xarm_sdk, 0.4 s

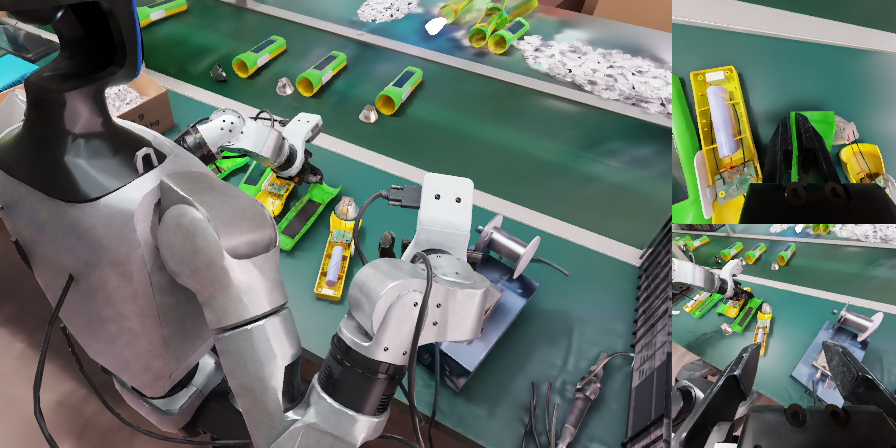R 173 -260 203, 72 40 -57, 42 -90 -10, 65. L 359 5 30, 57 -19 -80, -2 -97 22, 3. Camera -180 -361 629, 57 35 -74, 52 -85 0
right.set_servo_cartesian([173.1, -260.1, 203.4, -169.9, -54.9, 16.6])
right.set_gripper_position(671)
left.set_servo_cartesian([359.2, 4.8, 29.7, 164.5, -34.4, 7.5])
left.set_gripper_position(36)

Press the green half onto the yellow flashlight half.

right.set_servo_cartesian([211.9, -170.2, 187.6, -127.7, -48.0, -8.4])
right.set_gripper_position(659)
left.set_servo_cartesian([362.6, -2.0, 91.2, 135.2, -38.9, 22.8])
left.set_gripper_position(0)
